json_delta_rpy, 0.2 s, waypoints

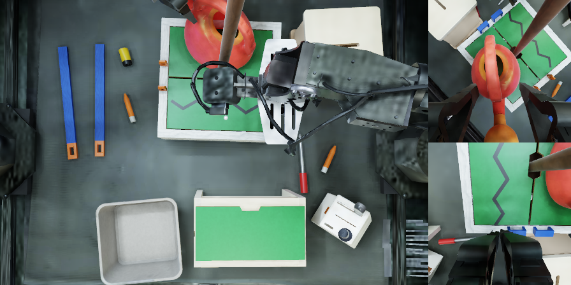R 84 -110 164, 0 0 -100, 100 -2 0, 0. L 228 5 234, -23 -26 -94, -74 67 0, 57. Camera -2 3 701, 3 -3 -100, 0 -100 3

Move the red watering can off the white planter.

{"right": {"position": {"x": 0.1, "y": 0.1, "z": 0.3}, "rotation": {"roll": -0.1, "pitch": 0.0, "yaw": 0.0}}, "left": {"position": {"x": -4.3, "y": -0.6, "z": 4.2}, "rotation": {"roll": -0.4, "pitch": -0.7, "yaw": -1.0}, "grip": 0.87}}
